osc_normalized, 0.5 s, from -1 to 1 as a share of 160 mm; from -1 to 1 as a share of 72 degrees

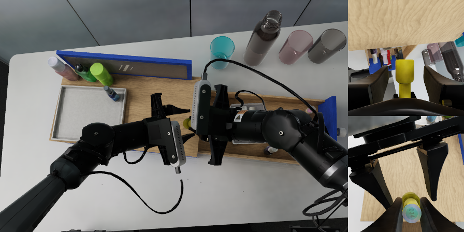R 304 -12 212, 21 62 -75, 98 -14 15, 18. L 312 8 173, 25 -75 -61, 96 14 23, 52. Camera 196 -1 780, 22 6 -97, -4 -100 -7

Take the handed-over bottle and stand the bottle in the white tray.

[-0.005, 0.004, -0.009, 0.000, 0.004, 0.000, 0.76, 0.000, -0.014, -0.013, -0.005, 0.001, 0.001, -0.06]
